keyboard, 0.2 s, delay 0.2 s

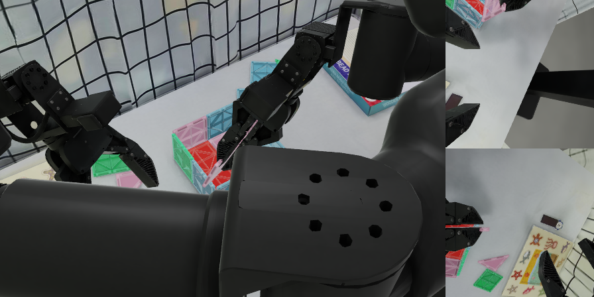R 3 711 567, -49 85 -17, -75 -31 59, 6. L -122 691 454, 58 77 -28, -44 1 -90, 87. Camera 872, 0 77 64, 100 0 0

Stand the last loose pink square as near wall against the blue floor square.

R> d7 f2 w17 k5 e3 l6 x6
